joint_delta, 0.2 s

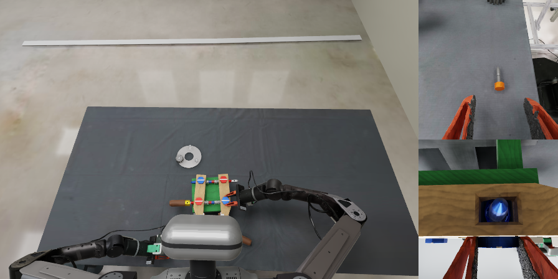R joints 19 129 -56 -1 -36 151, 347 -91 141, -1 77 -64, -100 -1 0, 32. L joints 14 106 -39 24 25 37, 147 179 61, -4 -77 -64, -100 4 2, 42. Camera 52 -24 1212, 50 1 -87, -1 -100 -2

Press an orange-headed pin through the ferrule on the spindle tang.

R500500500500500500468 L510503494509494502501
